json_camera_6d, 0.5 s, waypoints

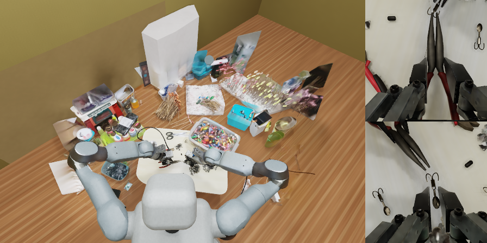R 16 282 1418, -55 27 79, 39 -75 53, 12. L -73 282 1403, 49 41 77, 20 81 -56, 20. Camera 1370, 0 -57 -82
{"right": {"position": [0.016, 0.282, 1.418], "rotation": [-0.738, -0.601, -0.306, 0.395, -0.753, 0.526], "gripper": 0.012}, "left": {"position": [-0.073, 0.282, 1.403], "rotation": [0.850, -0.424, -0.314, 0.198, 0.808, -0.556], "gripper": 0.020}}

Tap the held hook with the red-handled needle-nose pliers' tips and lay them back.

{"right": {"position": [0.016, 0.282, 1.418], "rotation": [-0.739, -0.601, -0.305, 0.395, -0.753, 0.526], "gripper": 0.000}, "left": {"position": [-0.063, 0.286, 1.407], "rotation": [0.849, -0.424, -0.314, 0.198, 0.808, -0.555], "gripper": 0.000}}
